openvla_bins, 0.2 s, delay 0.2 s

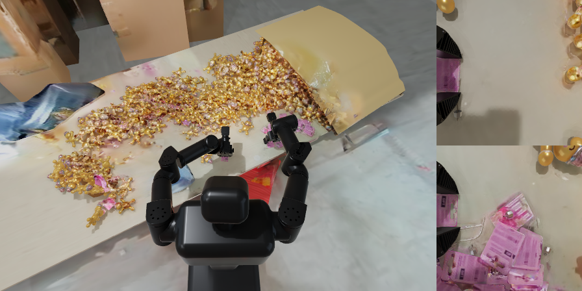R 332 -29 1554, -6 27 96, 97 -22 12, 42. L 42 57 1508, 3 26 96, 100 3 -4, 44. Camera 1346, -1 -50 -87

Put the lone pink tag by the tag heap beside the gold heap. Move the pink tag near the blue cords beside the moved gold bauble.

128 122 116 128 128 128 89 128 122 117 128 128 128 89
